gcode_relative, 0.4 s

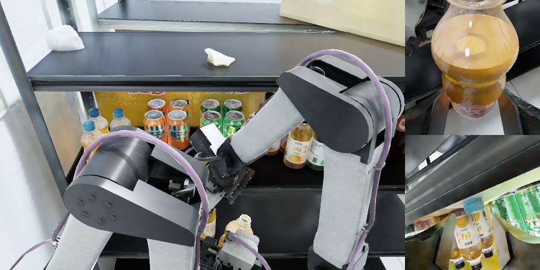R 344 -92 325, 62 -11 -78, 53 79 31, 50. L 110 -60 285, 92 -35 -19, -39 -90 -18, 61. Camera -243 1 862, 81 -1 -59, -1 -100 0

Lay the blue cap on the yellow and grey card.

T1 G91 G1 X-15.4 Y2.9 Z17.7 A-0.2 B0.2 C-0.1 S50.1
T2 G91 G1 X0.0 Y0.0 Z0.0 A0.0 B0.0 C0.0 S20.6
